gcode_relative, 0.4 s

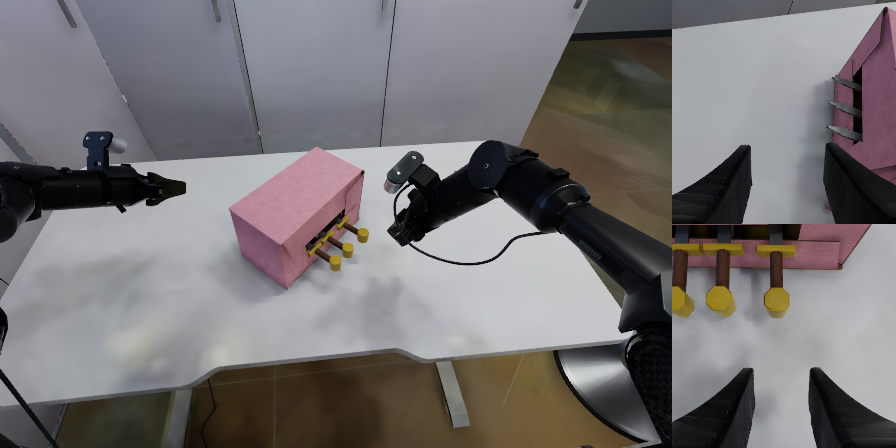R 372 -150 145, 37 36 -86, 73 -68 2, 29. L 473 261 173, 60 -56 -57, -49 -82 29, 39. Camera -15 -10 607, 65 -5 -76, -7 -100 0

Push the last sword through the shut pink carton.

T1 G91 G1 X-5.9 Y-6.5 Z4.7 A0.0 B0.0 C0.0 S29.0
T2 G91 G1 X-1.7 Y6.0 Z5.9 A0.3 B0.2 C1.6 S40.0
